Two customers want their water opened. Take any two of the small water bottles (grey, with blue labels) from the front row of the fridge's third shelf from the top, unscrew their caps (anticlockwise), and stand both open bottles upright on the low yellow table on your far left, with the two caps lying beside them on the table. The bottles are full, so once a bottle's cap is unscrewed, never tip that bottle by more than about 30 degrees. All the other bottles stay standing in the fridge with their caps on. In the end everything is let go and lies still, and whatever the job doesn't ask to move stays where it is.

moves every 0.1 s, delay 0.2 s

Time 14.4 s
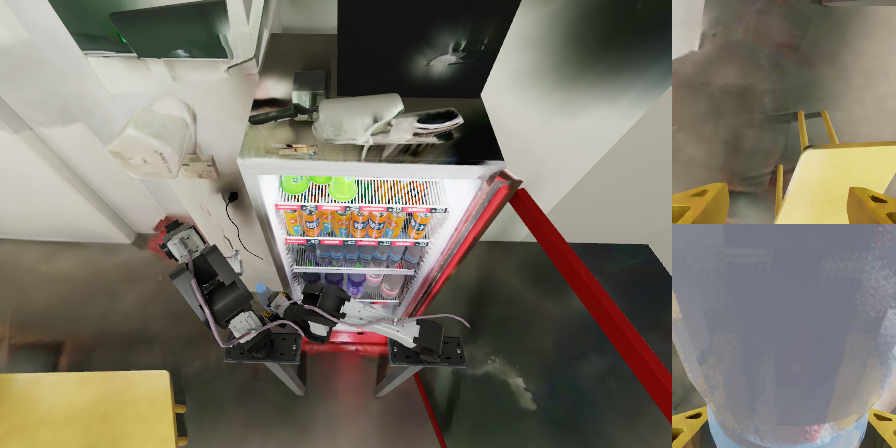C557 R443786353424537553556496583054 L414724348501600498528498404051

R446448493504484513490
R439448492503481512490
R448448493504484512490
R451449491504485513490
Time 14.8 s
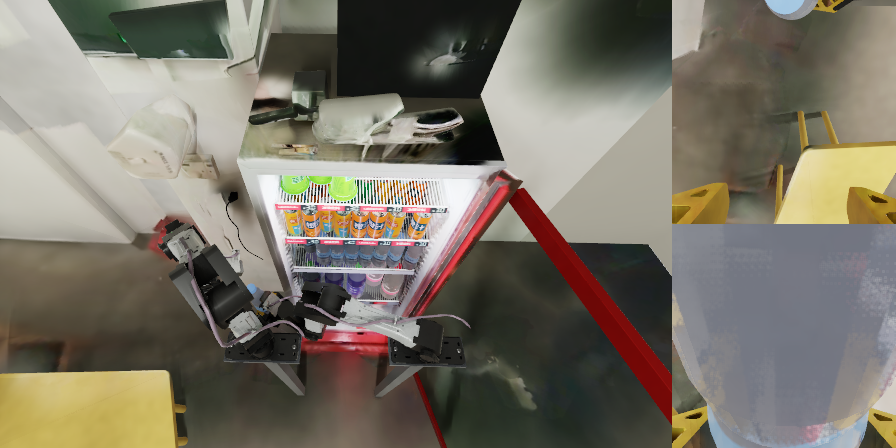C557 R435784352418536544546497589054 L414724348501600498528498404051

R461454492504488511490
R459454493503488511490
R459455493503488511490
R460456493503488511490
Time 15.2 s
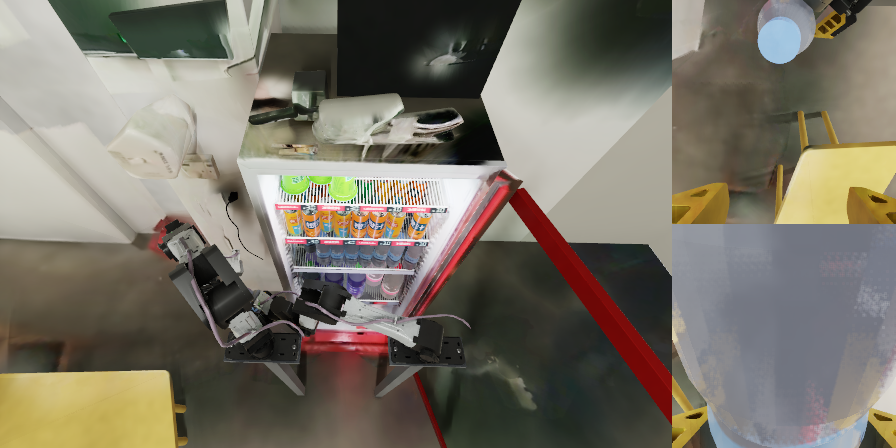C557 R427782351413534535537499593054 L414724348501600498528498404051

R462456493504488511490
R466461492503489510490
R470465492503490509490
R472466492503491509490
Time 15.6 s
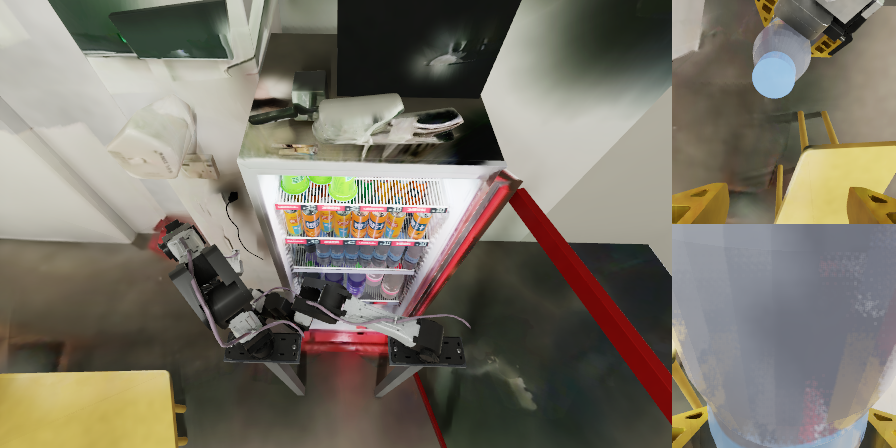C557 R421779350410533528529500596054 L414724348501600498528498404051

R473467492503491509490
R473469492503491508490
R477471493503492508490
R480473494503494508490
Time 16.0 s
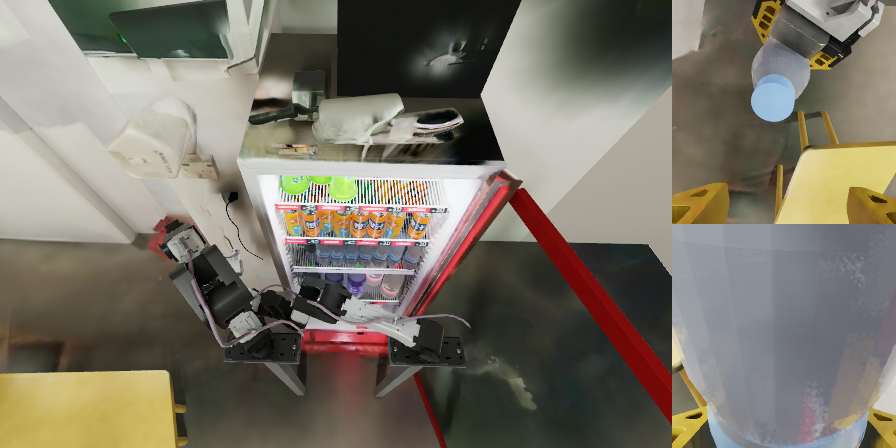C557 R417777349408531523524500597054 L414724348501600498528498404051

R483475494502495507490
R484476494502495507490
R484475494502496507490
R484474495502496508490
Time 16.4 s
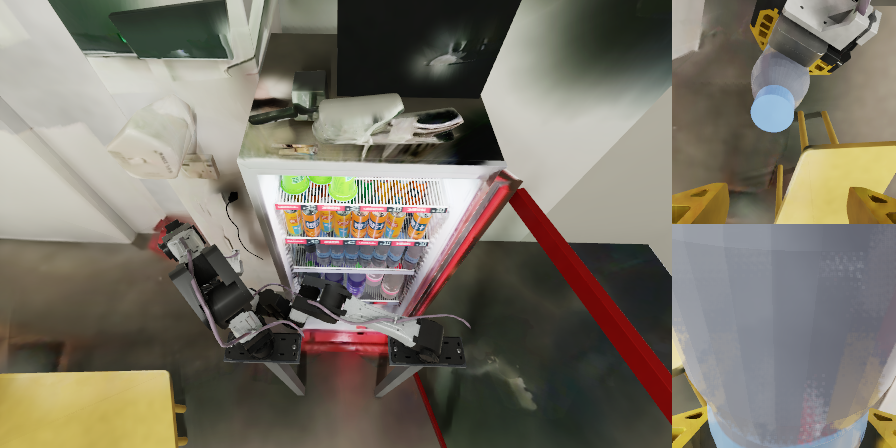C557 R416776349407531521522500598054 L414724348501600498528498404051

R485476496502496507490
R488481495502497505490
R493488496501498503490
R497492498
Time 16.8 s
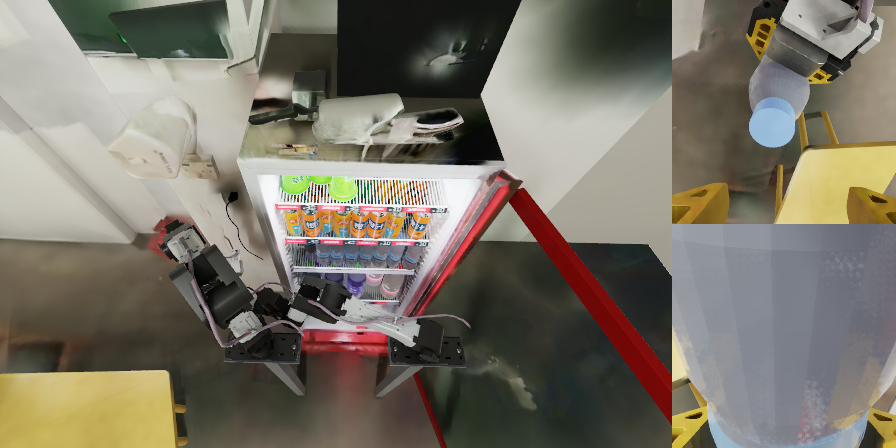C557 R413772349406527519520500598054 L414724348501600498528498404051

R497493499
R498494500
R498494500
R498494500
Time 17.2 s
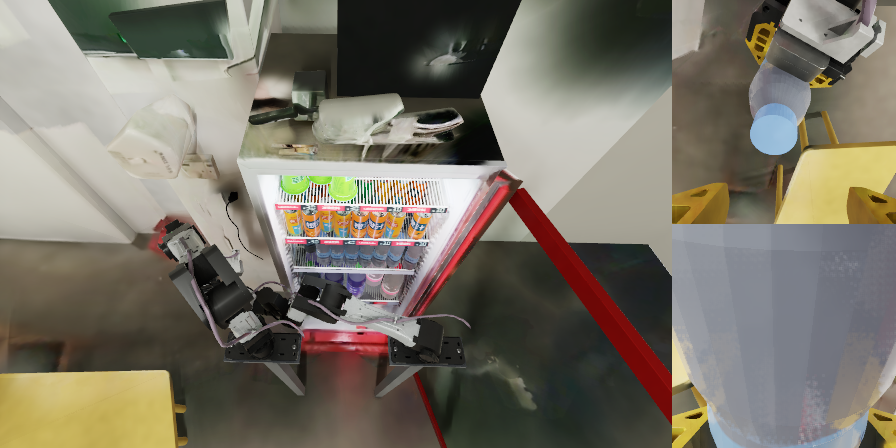C557 R413772349405526518519500598054 L414724348501600498528498404051

R498494500
R498495500
R498495500
R498495500
R498495500
R498495500
R498495500
R498495500
R498495500
R499495500
R499496501
R499496501
R499496501
R499496501
R499497501
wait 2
R501502500
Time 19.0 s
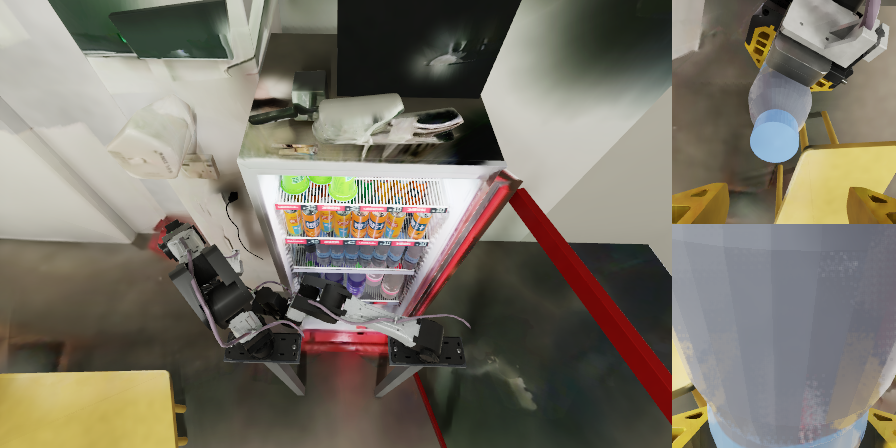C557 R412770348405525518519500598054 L414724348501600498528498404051

R501502500
R501502500
R501502500
R501502500
R501502500
R501502500
R501502500 L499511501
R501502500 L498520502
R501502500 L500526500
R501502500 L503521497497501497500
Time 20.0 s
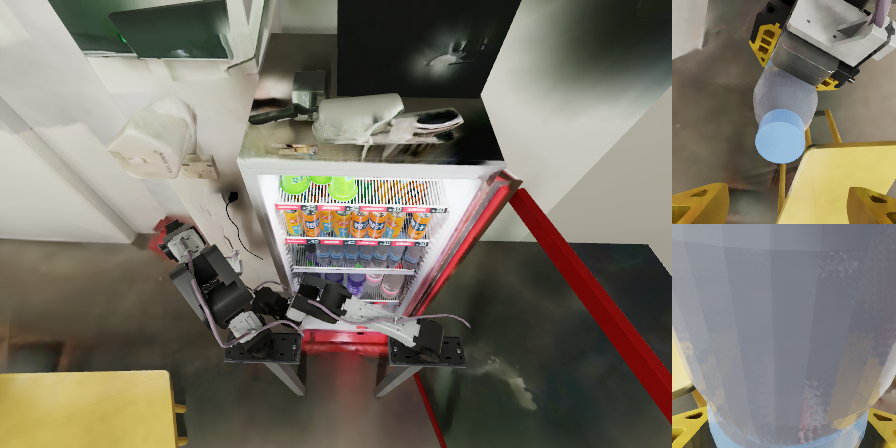C557 R412770348405525518519500598054 L413725349499600500528500404051

R501502500 L504519497497501497500
R501502500 L502517499498501498500
R501502500 L502518499498500497500
R501502500 L503518498497500497500
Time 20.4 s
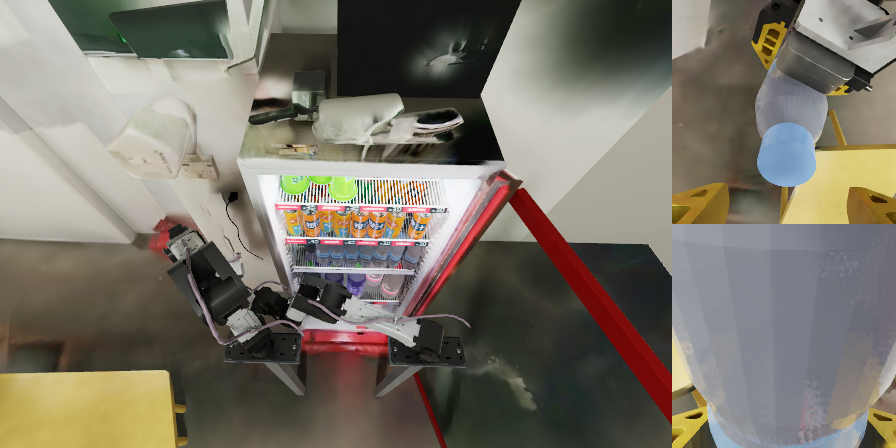C557 R412770348405525518519500598054 L412730350498600501528501404051

L503516498498500497500
L503515498498500497500
L503515498498501497500
L503515498498501497500
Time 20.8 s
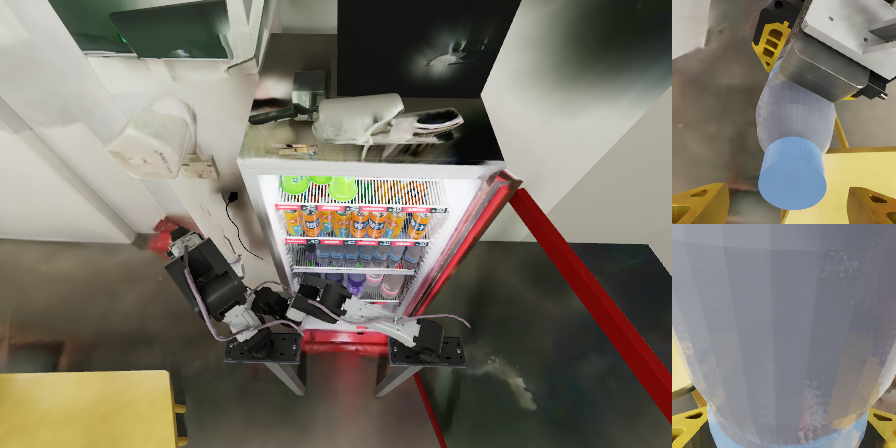C557 R412770348405525518519500598054 L412734350498600501528501404051

L504512497497500497500
L504509497497500497500
L504507498498500497500
L504506498498501498500
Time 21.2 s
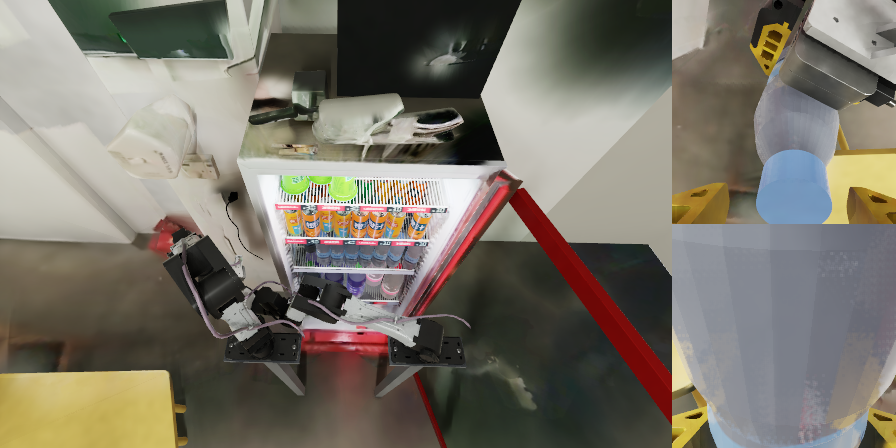C557 R412770348405525518519500598054 L412736350499600500528501404051

L504506498498501498500
L504506498498500498500
L502505498
L501503499
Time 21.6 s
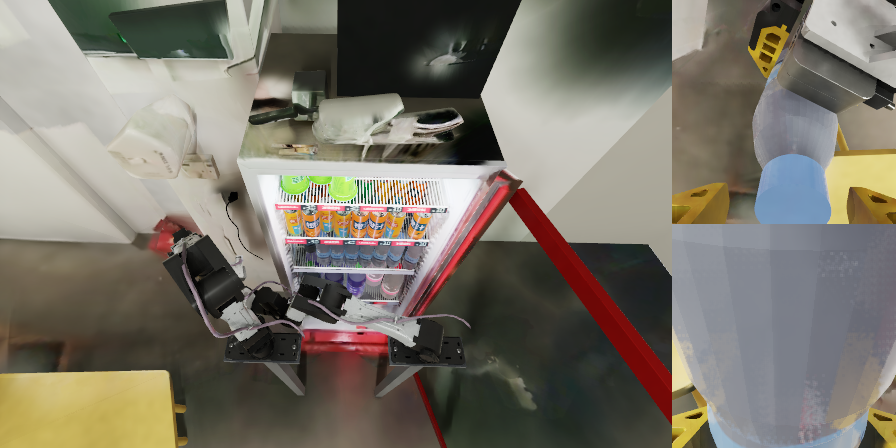C557 R412770348405525518519500598054 L412737350499600499527500404051

L501502499
hold
hold
hold
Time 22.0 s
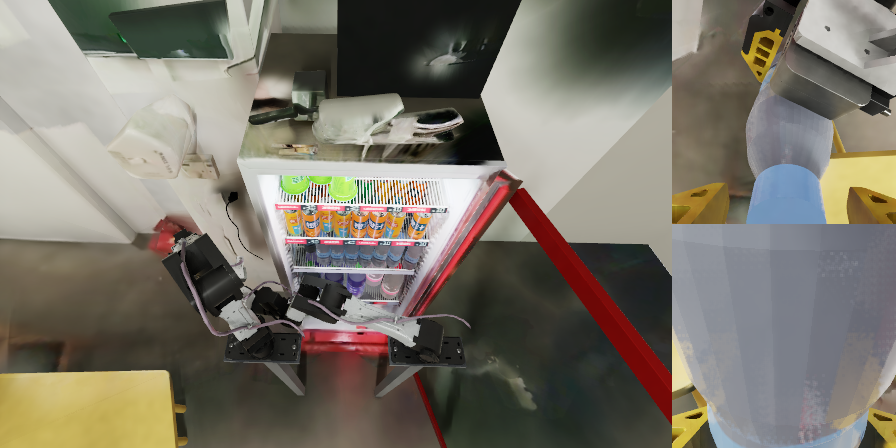C557 R412770348405525518519500598054 L413738350500600498527498404051

hold
L500500500500500500460
L500500500500500500460
L500500501500500500470
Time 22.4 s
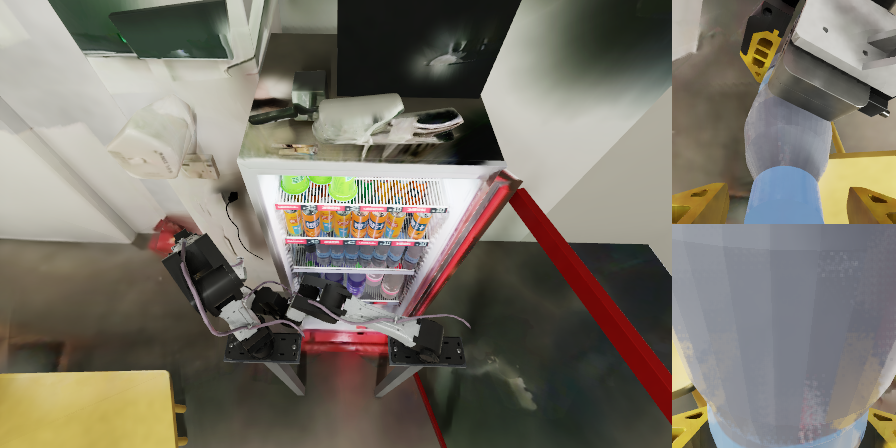C557 R412770348405525518519500598054 L413738349500600498527498404041

L500500500500500500472
L500500500500500500472
L500500500500500500472
hold
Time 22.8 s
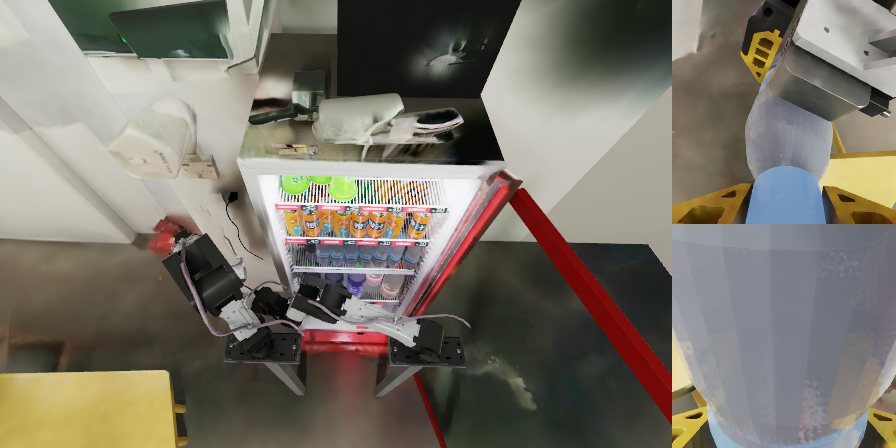C557 R412770348405525518519500598054 L413738350500600498527498404029

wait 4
L500500500500488500490
L500500500500476500490
L500500500500454500490
L500500500500437500490
L500499500500424500490
L500499501500418500490
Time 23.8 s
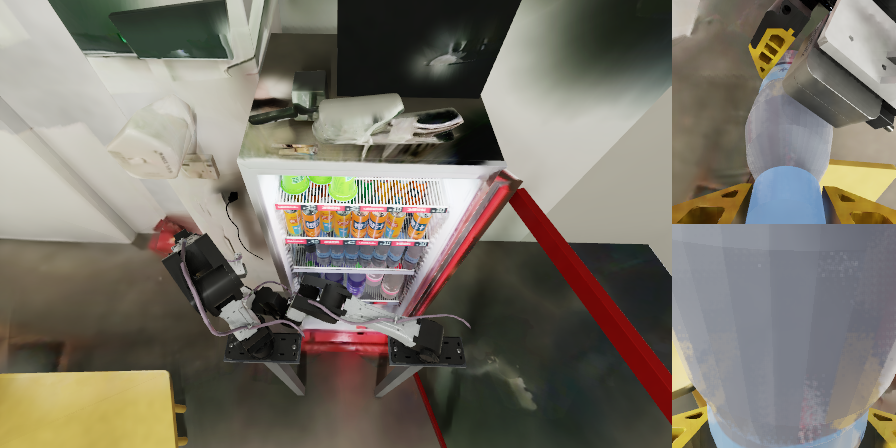C557 R412770348405525518519500598054 L413738350500600498543498410029

L499499501500416500490
L499499501500415500490
L499499501500415500490
L499499501501414500490
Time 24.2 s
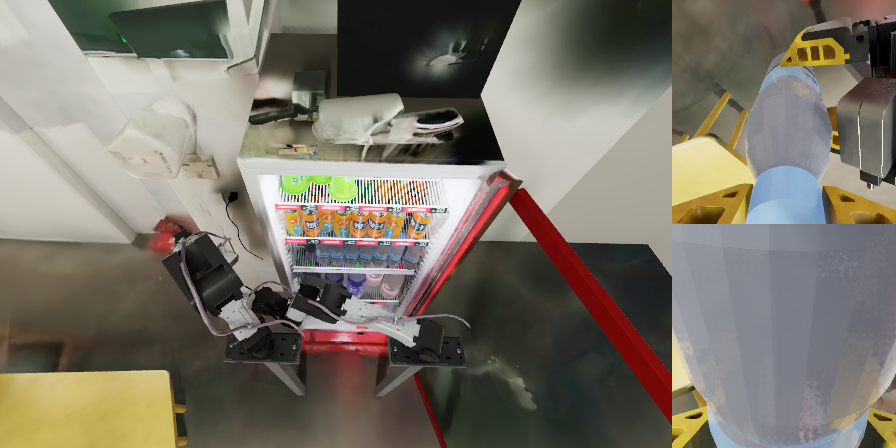C557 R412770348405525518518500598054 L413738350500600499596499472029

L499499501501414500490
R498497501 L500499500500414499490
R497495501 L501499500500413499490
R497495501 L501499501501413499490
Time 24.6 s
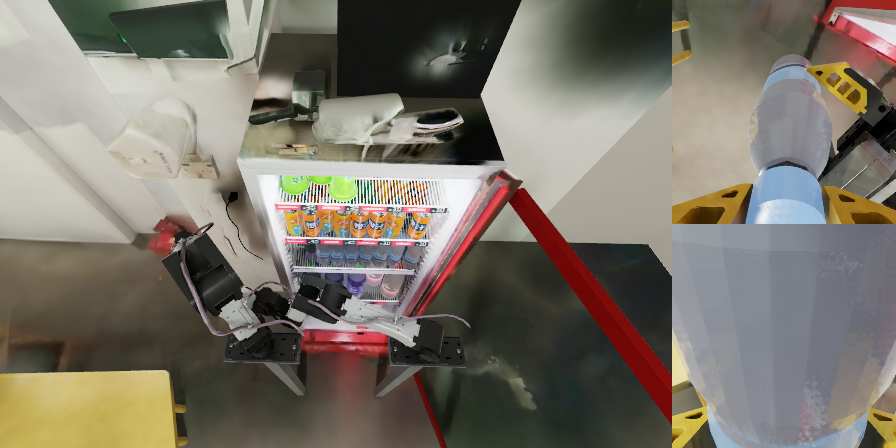C557 R413772348405527518519500598054 L412738350499600499591501541029

R497494501 L501479502501437499490
R497494501 L501459501501460499490
R498497501 L499462503502480500490
R499503501 L497475505504489502490
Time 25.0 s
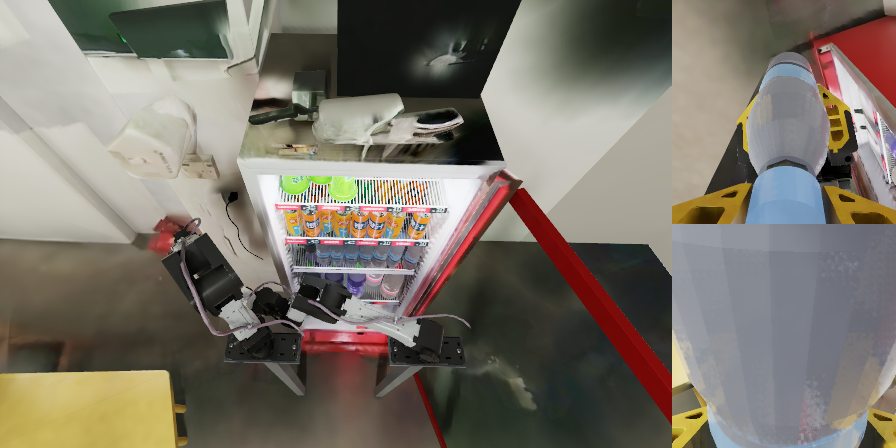C557 R413770348405525518518500598054 L413736349500600497532503595029

R499502501 L494487507504494503490
L493488506503496503490
L492488506503498504490
L492488506503498504490
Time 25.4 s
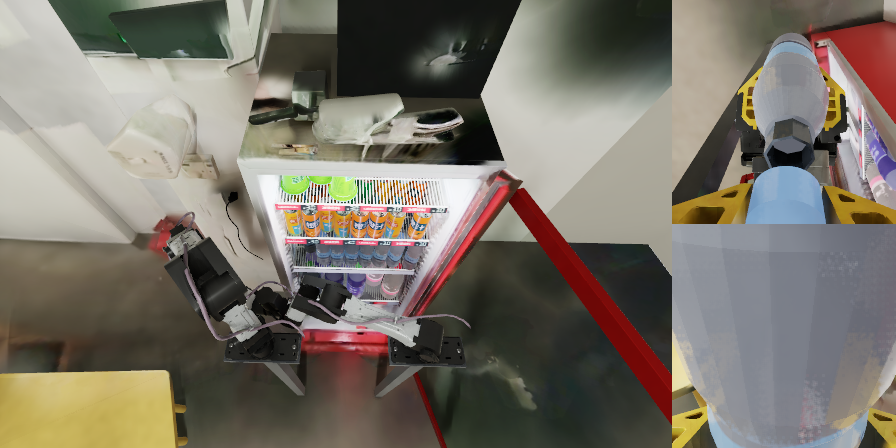C557 R412770348405525518518500598054 L415731349503600497521503598029

L492489505503499504490
L494492503502499503490
L497496501
hold
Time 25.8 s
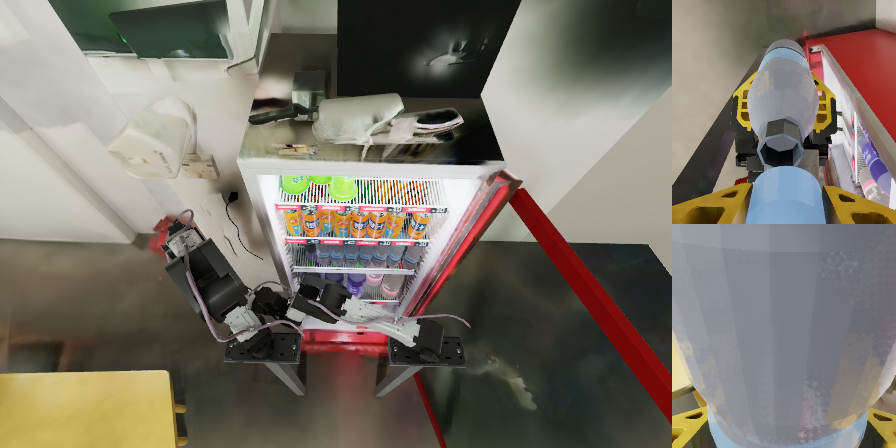C557 R412770348405525518518500598054 L413729350501600499520500598029

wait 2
L497501500
L490503502500499501490
L481508504501498501490
L470515505501497501490
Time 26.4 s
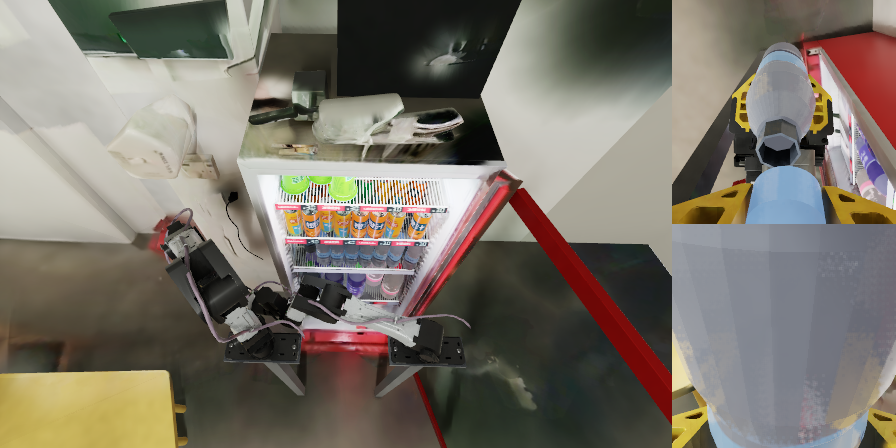C557 R412770348405525518518500598054 L413728351501600500519500598029

L461524505500497501490
L453531502500497501490
L445536499500497502490
L438543492500497503490
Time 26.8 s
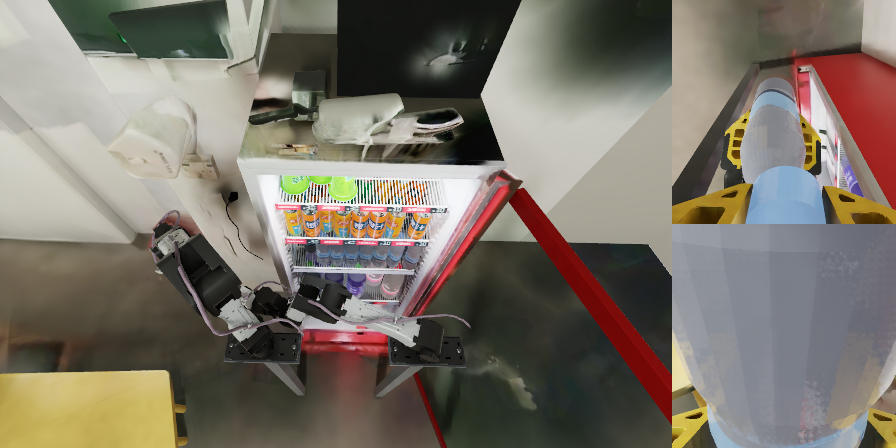C557 R412770348405525518518500598054 L401731353497600504511497599029

L433550484500497503490
L431558474499496503490
L431565464498496503490
L434572454498496504490
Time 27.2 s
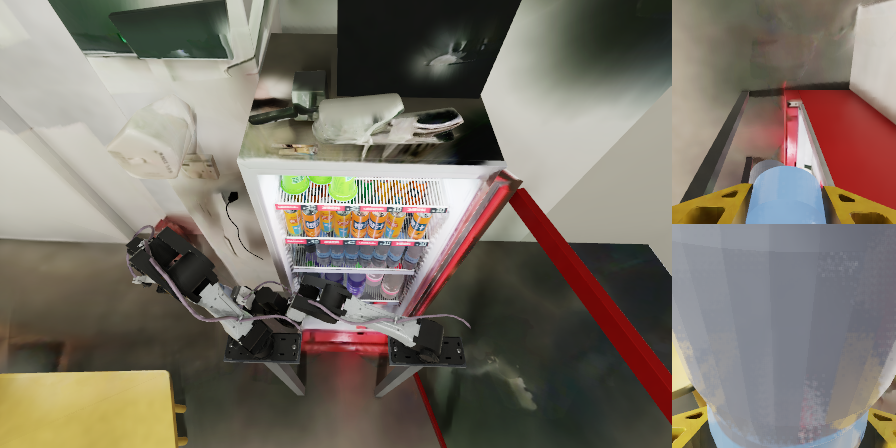C557 R412770348405525518518500598054 L378743351489599507502493600029

L440578443497496504490
L448583433497496503490
L459588425496496503490
L471590420495496503490
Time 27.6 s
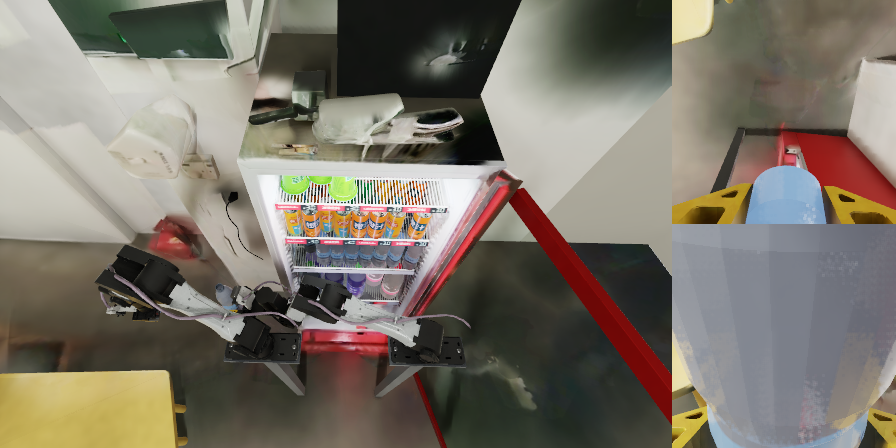C557 R412770348405525518518500598054 L354761339480598507492491599029

L485591418495496503490
L498590418494496502490
L511588420494496501490
L522585426494497501490
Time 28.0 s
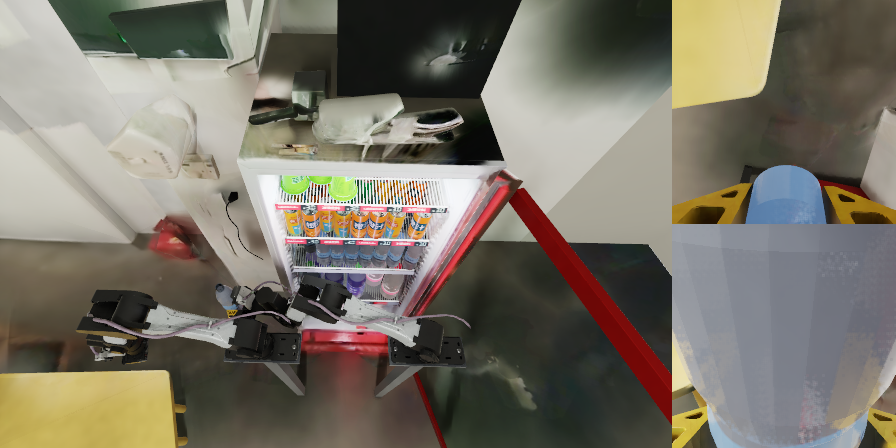C557 R412770348405525518518500598054 L336791309469595502479491597029

L530580433494497500490
L537573442494498499490
L540566452494498499490
L540557462495499498490
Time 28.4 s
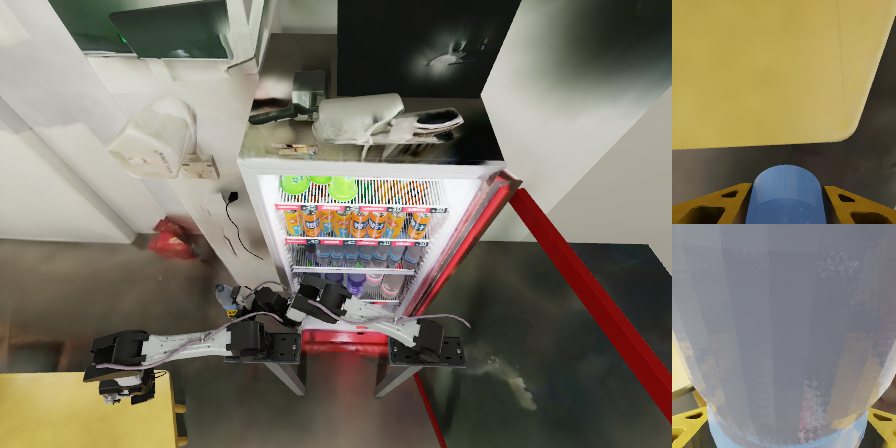C557 R412770348405525518518500598054 L338815283463593494469494595029

L539549472496500497490
L535539481496501497490
L528529491497502498490
L521521499498502497490
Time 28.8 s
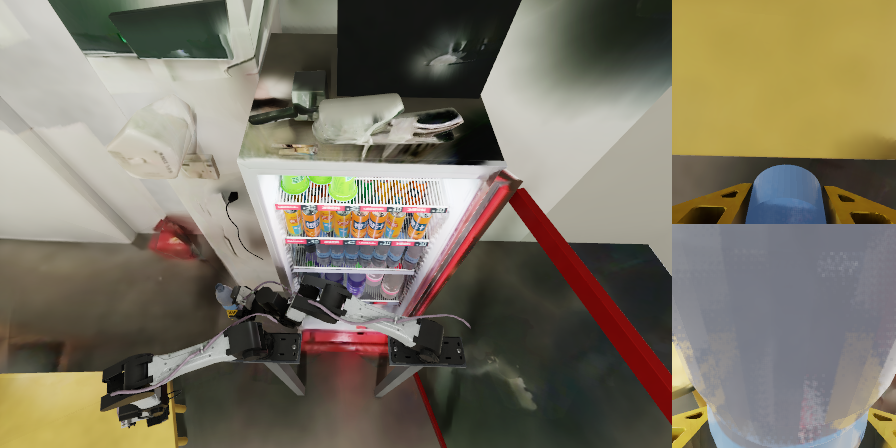C557 R412770348405525518518500598054 L346829268461591488464497593029

L517517504499503496490
L516515505499503496490
L518516505499502496490
L520517506500502495490
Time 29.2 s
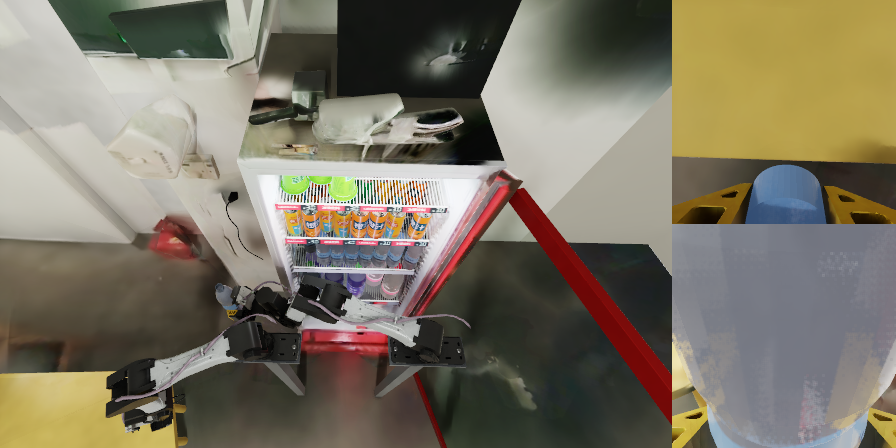C557 R412770348405525518518500598054 L347831265460591486464498593029

L520517506500502495490
L518514505500502496490
L512509503
L506503501
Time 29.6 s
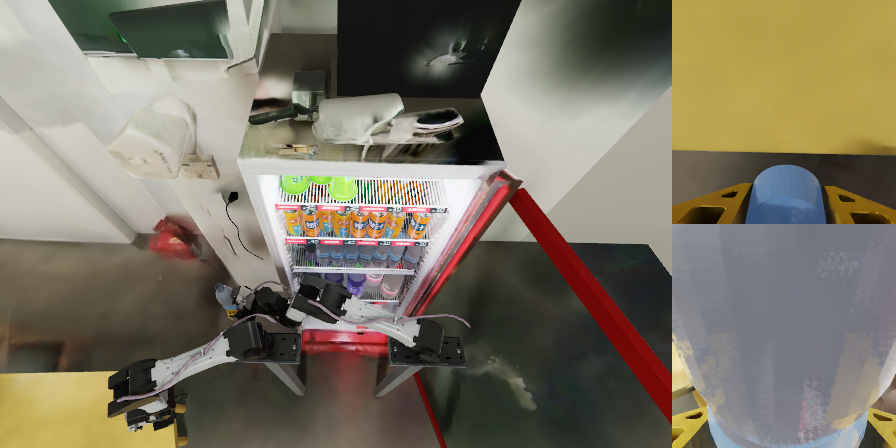C557 R412770348405525518518500598054 L350834266462592487465499594029

L503500500
L503500500
L503501501
L503500501
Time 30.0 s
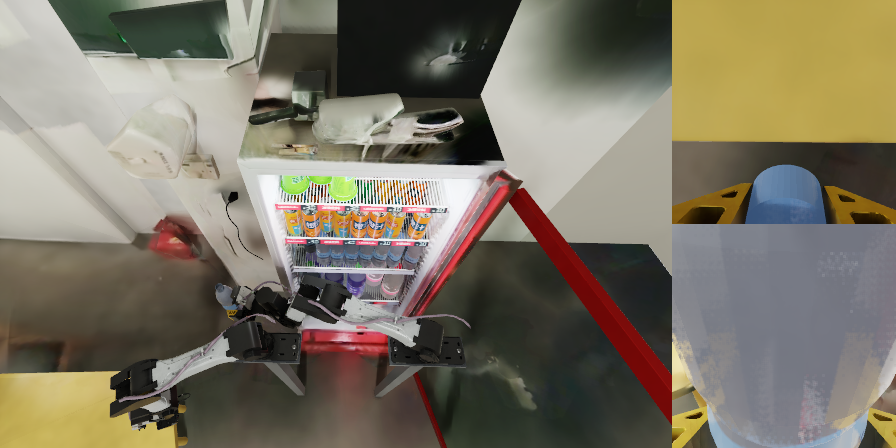C557 R412770348405525518518500598054 L351835267463592487466500594029

L502500501
hold
hold
hold
